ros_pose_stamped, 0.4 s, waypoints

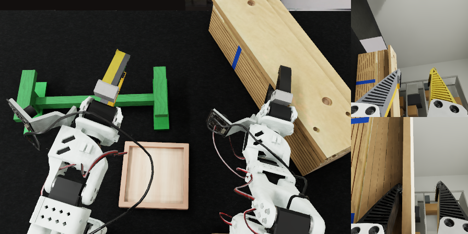R 256 -186 151, 97 -25 -6, 4 -8 100, 29. L 211 53 238, 96 -28 1, -7 -22 97, 27. Camera -13 -6 573, 43 -3 -90, 0 -100 3
right_pose: {position: {x: 0.2558, y: -0.1857, z: 0.1511}, orientation: {x: 0.589, y: 0.427, z: 0.437, w: 0.529}}
right_gripper: {position: 0.0288}
left_pose: {position: {x: 0.2105, y: 0.0527, z: 0.2376}, orientation: {x: 0.607, y: 0.356, z: 0.489, w: 0.515}}
left_gripper: {position: 0.0271}

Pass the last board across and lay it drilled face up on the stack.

right_pose: {position: {x: 0.2559, y: -0.1859, z: 0.1252}, orientation: {x: 0.604, y: 0.438, z: 0.424, w: 0.513}}
right_gripper: {position: 0.0696}
left_pose: {position: {x: 0.2105, y: 0.0527, z: 0.2376}, orientation: {x: 0.606, y: 0.356, z: 0.490, w: 0.516}}
left_gripper: {position: 0.0281}
